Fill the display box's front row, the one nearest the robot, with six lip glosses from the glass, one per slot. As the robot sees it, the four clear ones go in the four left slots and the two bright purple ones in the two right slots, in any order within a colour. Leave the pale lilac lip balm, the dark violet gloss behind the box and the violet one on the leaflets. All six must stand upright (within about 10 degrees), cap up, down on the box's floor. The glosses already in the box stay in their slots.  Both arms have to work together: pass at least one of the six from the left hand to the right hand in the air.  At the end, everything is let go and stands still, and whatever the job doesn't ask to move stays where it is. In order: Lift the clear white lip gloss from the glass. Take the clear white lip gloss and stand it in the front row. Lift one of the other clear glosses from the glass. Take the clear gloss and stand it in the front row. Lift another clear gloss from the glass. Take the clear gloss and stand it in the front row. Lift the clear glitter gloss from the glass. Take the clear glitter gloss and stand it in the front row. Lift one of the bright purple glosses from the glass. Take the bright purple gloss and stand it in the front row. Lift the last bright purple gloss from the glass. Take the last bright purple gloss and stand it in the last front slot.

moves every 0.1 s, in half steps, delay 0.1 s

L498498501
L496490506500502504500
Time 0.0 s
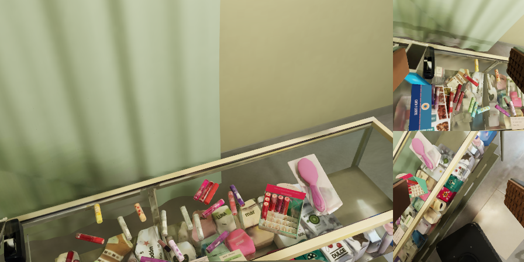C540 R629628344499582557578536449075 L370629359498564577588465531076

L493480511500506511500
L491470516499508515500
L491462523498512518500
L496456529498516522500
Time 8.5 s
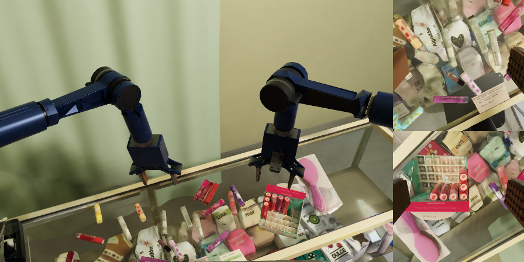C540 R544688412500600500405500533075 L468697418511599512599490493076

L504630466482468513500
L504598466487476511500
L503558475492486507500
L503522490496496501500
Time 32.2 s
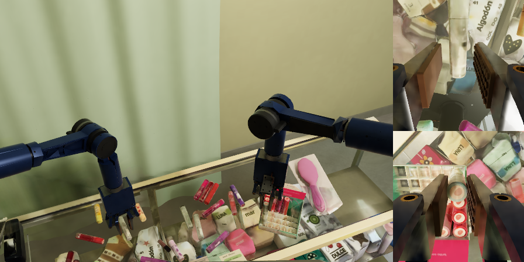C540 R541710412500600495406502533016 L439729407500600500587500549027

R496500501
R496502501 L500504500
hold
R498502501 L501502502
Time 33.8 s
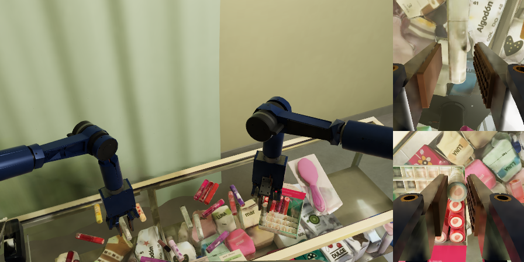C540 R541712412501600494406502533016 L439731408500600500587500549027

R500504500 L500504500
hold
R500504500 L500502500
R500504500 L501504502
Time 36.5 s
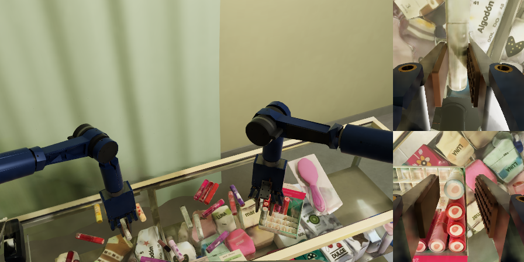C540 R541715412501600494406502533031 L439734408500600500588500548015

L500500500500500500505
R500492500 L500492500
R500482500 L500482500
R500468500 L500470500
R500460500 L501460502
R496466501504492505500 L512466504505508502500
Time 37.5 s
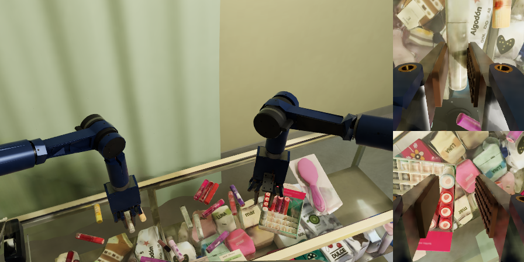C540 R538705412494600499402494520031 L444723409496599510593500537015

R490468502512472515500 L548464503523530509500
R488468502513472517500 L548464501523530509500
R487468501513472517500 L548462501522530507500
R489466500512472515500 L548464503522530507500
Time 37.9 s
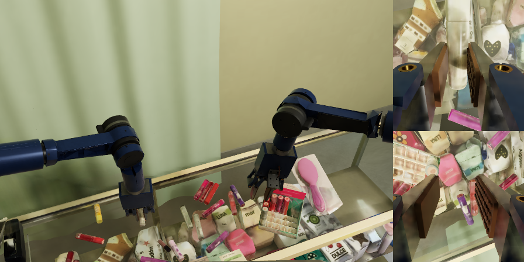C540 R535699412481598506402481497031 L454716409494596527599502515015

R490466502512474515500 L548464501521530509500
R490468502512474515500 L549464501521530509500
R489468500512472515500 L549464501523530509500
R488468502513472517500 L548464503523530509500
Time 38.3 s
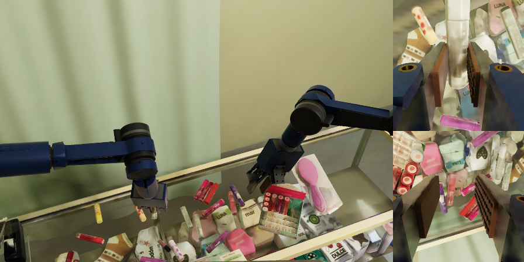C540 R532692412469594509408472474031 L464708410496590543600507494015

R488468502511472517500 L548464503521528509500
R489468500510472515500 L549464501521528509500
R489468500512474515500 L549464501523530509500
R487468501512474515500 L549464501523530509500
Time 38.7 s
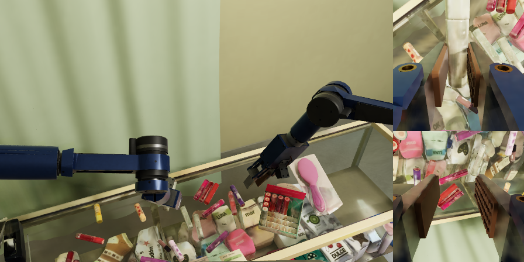C540 R529685412455589509420465451031 L474700411501582558595517475015

R487468501512474515500 L547464499521530509500
R487468501511474517500 L549466499520530507500
R488468502511472517500 L548466501522530507500
R488466502512472515500 L548464501523530509500
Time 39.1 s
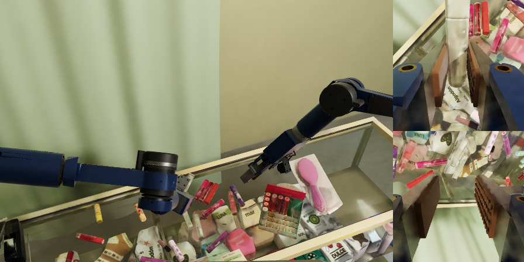C540 R526678411443582505438461432031 L484693411510572569586528458015

R487468501512472515500 L548464501521528509500
R487468501510472515500 L548464501521528509500
R487468501510474515500 L548464501523530509500
R485468501510474515500 L547466499523530509500
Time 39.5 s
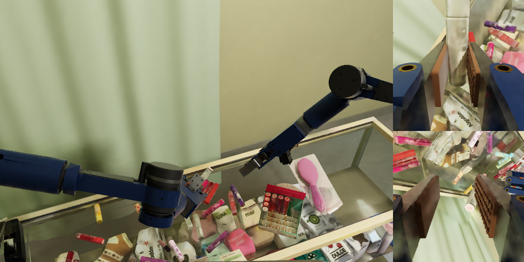C540 R524671412433575499459462417031 L494685412522561576573542446015

R487468499510472515500 L545466500520528507500
R487474501509478514500 L539472500517524506500
R490480502508484510500 L530478501515518505500
R496490500504490505500 L515488501508510503500
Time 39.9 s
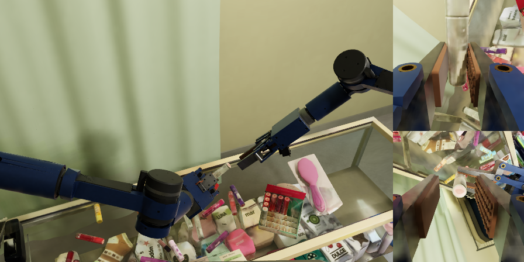C540 R521665412427568492479466408031 L504678412534551579559554440015

L504496499
L500500500
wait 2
L507494502
L513490501
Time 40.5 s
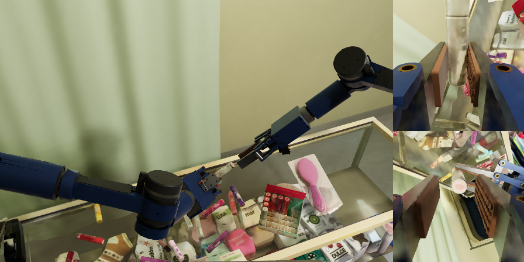C540 R521664412426567490482467407031 L505677412536550579557556439015

L525482503
L531476503
L529478502
L522484502
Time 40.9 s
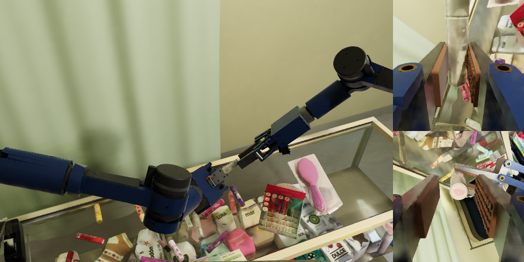C540 R521664412426567490482467407031 L510674412536550579557556439015

L511492502
L504498500
hold
hold
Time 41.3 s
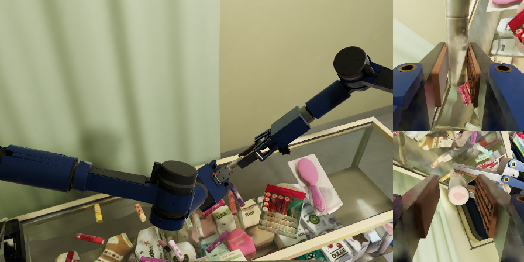C540 R521664412426567490482467407031 L512672412536550579557556439015

hold
R500500500500500500479
R500500500500500500479
R500500500500500500486
R500500500500500500494
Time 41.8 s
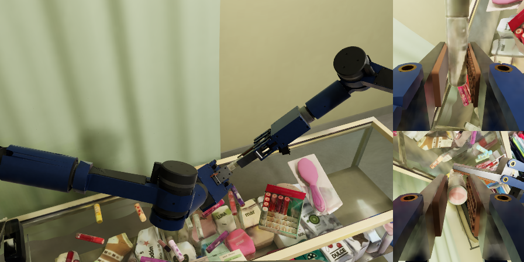C540 R521664412426567490482466407016 L512672412536550579557556439015

R500500500500500500494
R500500500500500500495
R500500500500500500504 L500500500500500500514
L499500498500500500513
L500500500500500500511
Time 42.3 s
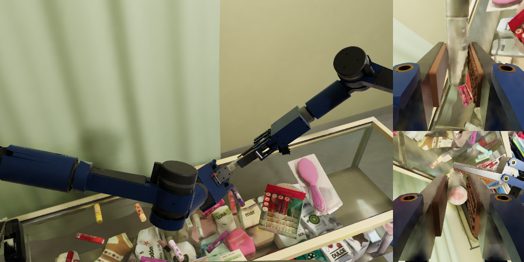C540 R521664412426567490482466407016 L512672412536550579557556439021

hold
hold
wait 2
R516486503 L493486481
R532470505 L486472463
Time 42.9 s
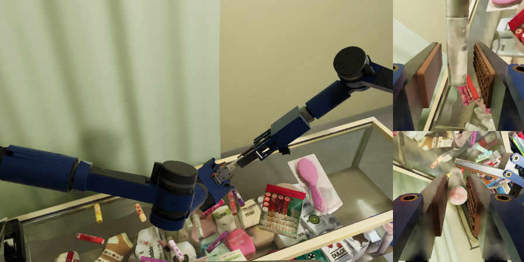C540 R521664411426567490482466407016 L512672412536550579556556439027

R521478505 L491480476
R507494502 L498494494
hold
hold
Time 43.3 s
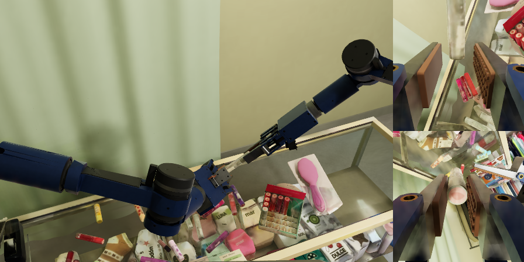C540 R524661412426567490482466407016 L511669407537550579556556439027

R501508497499500496500
R508530486497498486500
R517558477496494474500
R527580470497492463500
R538588471499492453500
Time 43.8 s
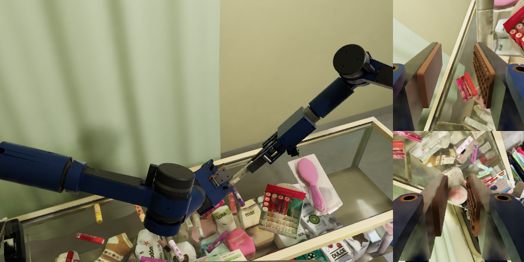C540 R528670409437576487479467408016 L511669407537550579556556439027

R547586478501492446500
R554578490505496445500
R554562501510498447500
R552544508512500453500
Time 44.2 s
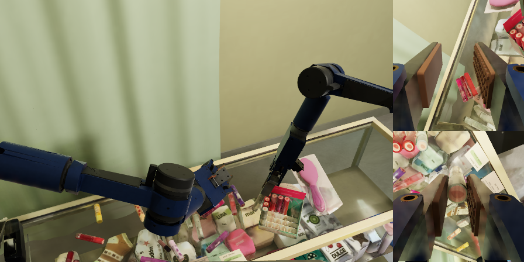C540 R539687406472595487471479407016 L511669407537550579556556439027

R544528513513502461500
R532516516512502470500
R516508509508500482500
R503502503502500495500
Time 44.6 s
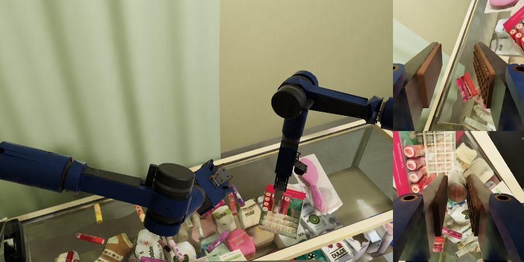C540 R548692408498600495467495406016 L511669407537550579556556439027

hold
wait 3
L497504503497496499500
L488518513491490499500
L478536526485482499500
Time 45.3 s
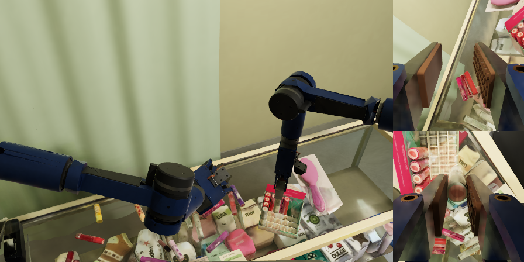C540 R548693409499600496466496406016 L510670408535551579558554439027

L467554536478472500500
L458570537472466500500
L453580533467460498500
L452588525462454495500
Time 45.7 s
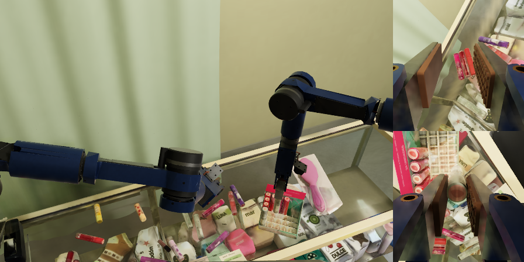C540 R548693409499600496466496406016 L502682416518565574571543445027

L453592511459452494500
L459592499456450491500
L466588485455448489500
L478580476457450488500
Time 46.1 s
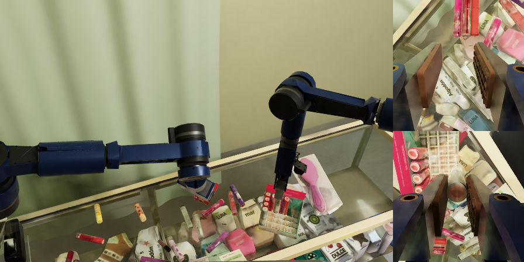C540 R548693409499600496466496406016 L492701417499585553590524464027

L491570469456452487500
L500558466460454485500
L509548467464456484500
L514538469468462484500
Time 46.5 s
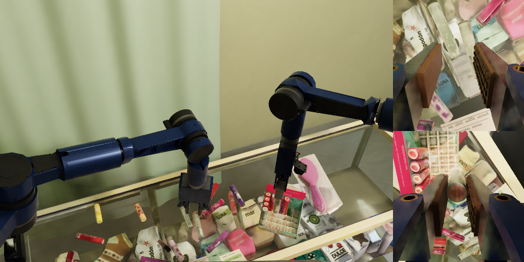C540 R548693409499600496466496406016 L490715411495597523600507494027

L517526477473466485500
L518518480478474487500
L514512486484482491500
L508506493492488495500
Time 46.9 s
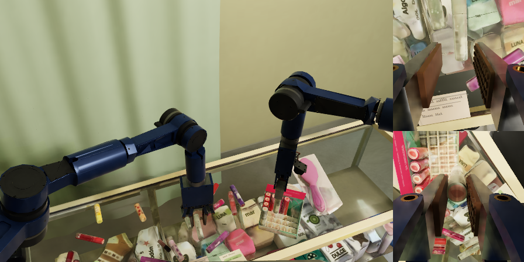C540 R548693409499600496466496406016 L493720406502600504599498516027

L505502496
hold
hold
hold
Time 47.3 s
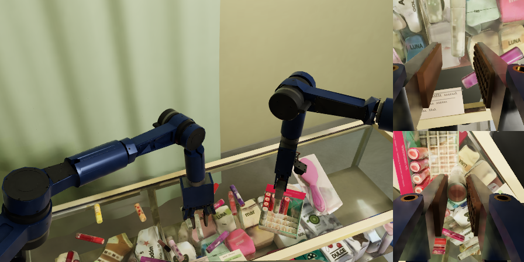C540 R548693409499600496466496406016 L494721405503600501598497520027

hold
R499508498502498499500 L500504500
R496516500503498501500 L500508500
R495520498503500501500 L500510500
R497518499503500501500 L500510500
R497512499 L500506500
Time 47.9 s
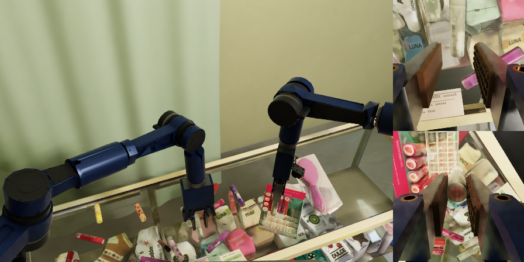C540 R547696408499600498467497406016 L494722405503600501598496520027

R498512501 L500504500
R498516501 L500504500
R500518500 L500506500
R500520500 L500506500
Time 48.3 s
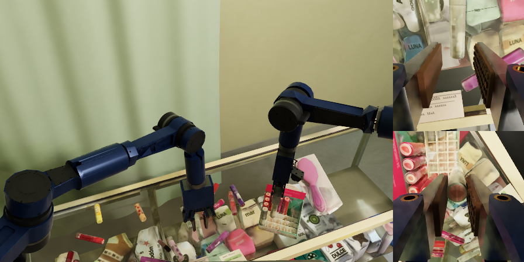C540 R547698408498600498467498406016 L494723405503600501598496520027

R498520501 L501504497
R498518501 L502504499
R500516500 L500504500
R500514500 L500504500
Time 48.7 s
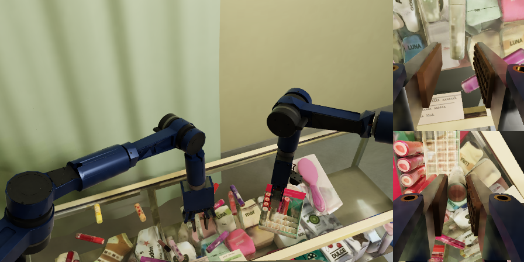C540 R547702409498600498467498406016 L494724405503600501598496520027

R498514501 L500504500
R498512501
R500510500 L500504500
R500508500 L500506500
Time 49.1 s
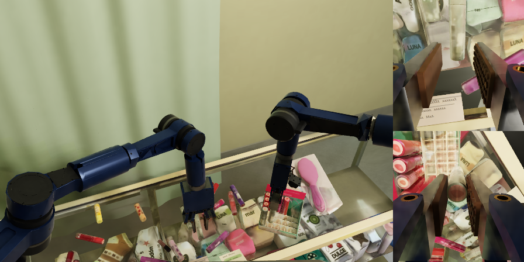C540 R547705409498600498467498406016 L494725405503600501598496520027

R500508500 L501508497
R498508501 L502508499
R498508501 L500506500
R500506500 L500504500
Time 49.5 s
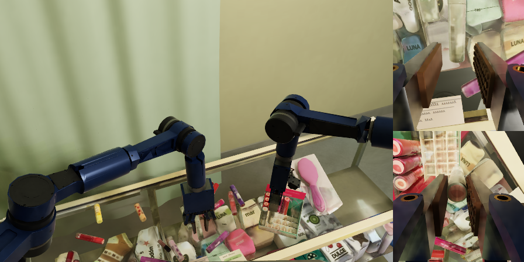C540 R546706409498600498467498406016 L494726405503600501598496520027

R500504500 L500504500
R501504502 L500504500500498500500
R501506502 L500504500
R500506500 L500504500
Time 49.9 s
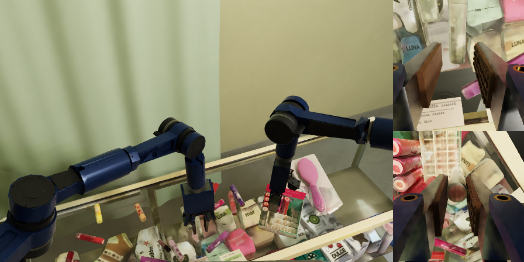C540 R546707409498600498467498406016 L494727405503600501598496521027

R498504501 L500504500
R500504500 L499504498
R500506500 L499504498
R500506500 L500504500
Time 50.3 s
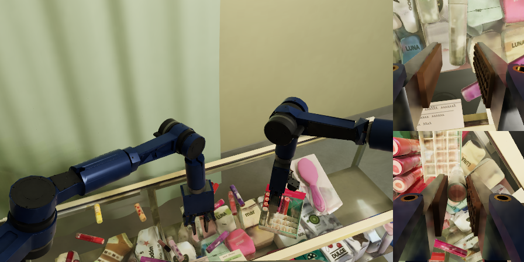C540 R546708409498600498467498406016 L494728405503600501598496521027

R498504501 L500504500
R498504501 L502504499
R500506500 L500504500
R500504500
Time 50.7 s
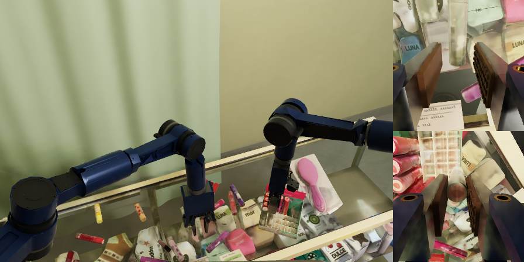C540 R546709409498600498467498406016 L494729405503600501598496521027

hold
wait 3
R501502502 L500502500
R501502504 L500504500
hold
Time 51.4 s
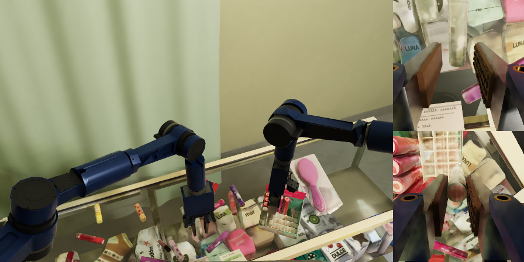C540 R546710410498600498467498406016 L494729405503600501598496521027

R501502504 L500504500
R501502504 L501504502
R501502502
R501504502 L500504500
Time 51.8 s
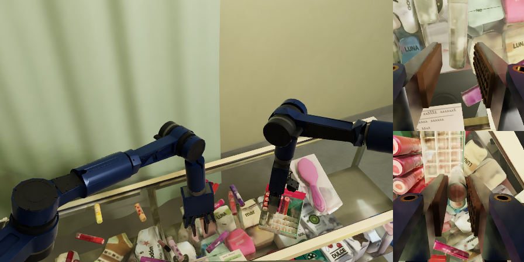C540 R546710410498600498467498406016 L494730405503600501598496521027

R500504500
hold
R500504500 L500502500
R500506500 L500504500
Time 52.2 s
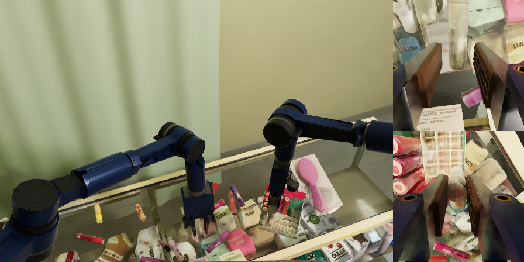C540 R546711410498600498467498406016 L494730405503600501598496521027

hold
R500502500 L500502500
R501504502 L500504500
hold
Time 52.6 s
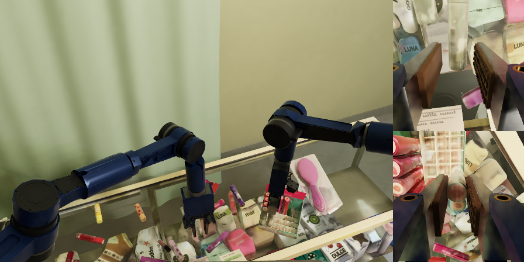C540 R546711410498600498467498406016 L494731405503600501598496521027

R500504500
R500504500 L500502500
hold
R500504500 L500504500
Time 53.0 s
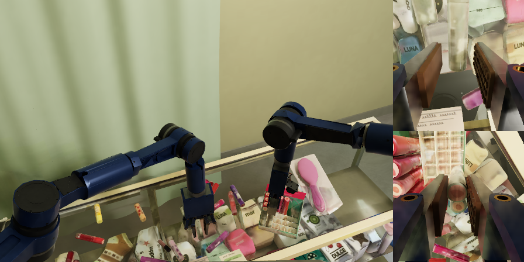C540 R546712410498600498467498406016 L494731405503600501598496521027

R500506500 L500504500
hold
R500502500 L500504500
R500504500 L501504502
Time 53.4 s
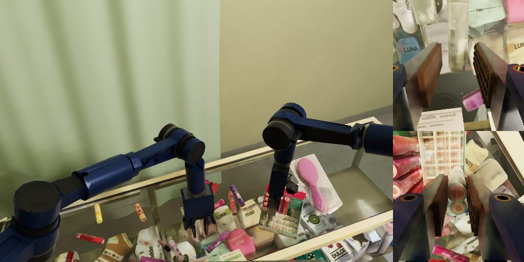C540 R546713410498600498467498406016 L494732405503600501598496521027

R500504500
R500504500 L502502499
R500504500 L499504498
hold
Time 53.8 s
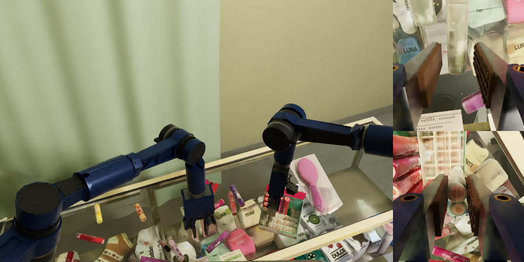C540 R546714410498600498467498406016 L494732405503600501598496521027

R500504500 L501502502
R500506500 L501502502
hold
R500504500 L500504500
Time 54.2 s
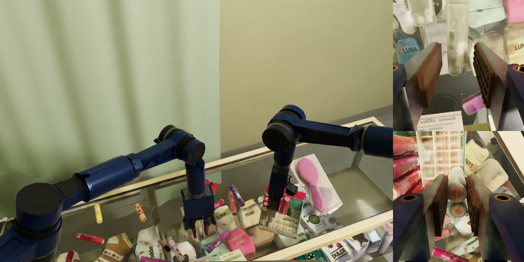C540 R546714410498600498467498406016 L494733405503600501598496521027

R501504502 L500504500
hold
R500504500 L500504500
R500504500 L501504502
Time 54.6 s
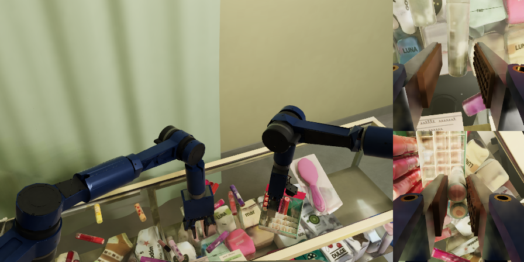C540 R546715410498600498467498406016 L494733405503600501598496521027

hold
hold
hold
hold
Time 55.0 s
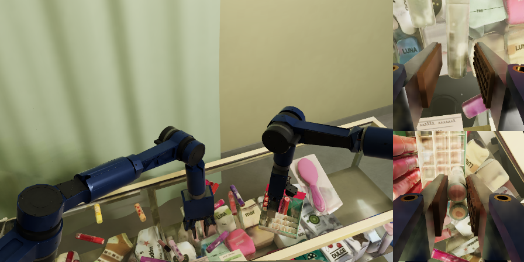C540 R546715410498600498467498406016 L494734405503600501598496521027

hold
R500500500500500500517 L500500500500500500483
R500500500500500500517 L500500500500500500483
R500500500500500500513 L500500500500500500488
hold
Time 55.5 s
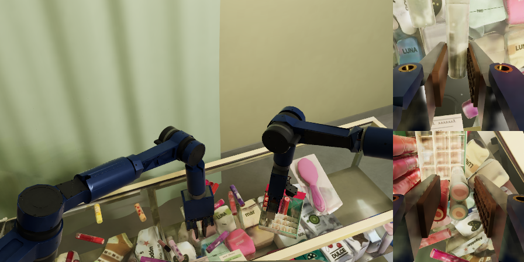C540 R546715410498600498467498406030 L494734405503600501598496521015

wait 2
L500500500500500500505
R500492500 L500492500
R500484500 L500482500
R500470500 L500470500
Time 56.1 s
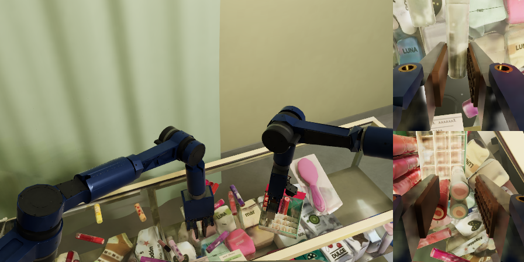C540 R546715410498600498467498406031 L494733405503600501598497521015

R500460500 L500460500
R496468501500500506500 L503468503506508500500
R492480501500500511500 L507478506511514502500
R494480502499500513500 L508478505517520504500
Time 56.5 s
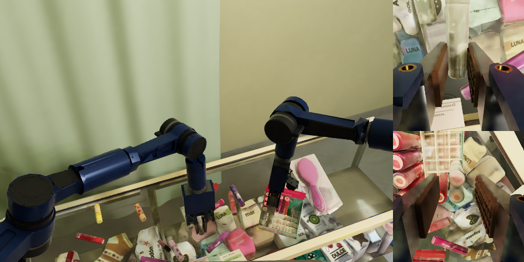C540 R545708410496600498467497405031 L495727405503600504598496517015

R492476501499500515500 L512474504520526503500
R490474502498500518500 L513472506522528502500
R490474502498500518500 L513472506522528502500
R491474504498502518500 L513472506522528502500
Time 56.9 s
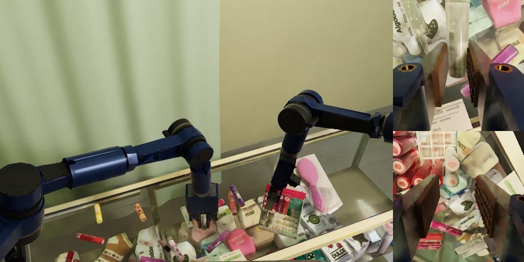C540 R543704410484599497469492405031 L498722406503598518600497498015

R491476504498500518500 L513472506523528504500
R493476503498500518500 L513472506523528504500
R492474501498502518500 L514472503522528502500
R490474502498502518500 L513472506522526502500
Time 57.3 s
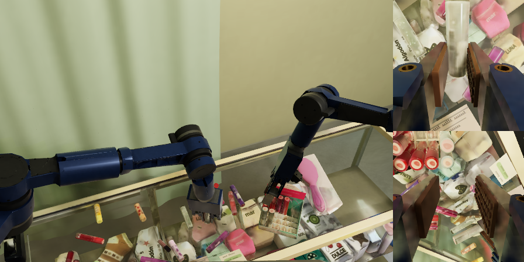C540 R541698411470595495470486406031 L501716407506594534597502476015

R490476502497500516500 L515472505522526502500
R490476502497500516500 L514472503522528502500
R491474504498500518500 L512472504523528504500
R493474503498500518500 L513474506523528504500
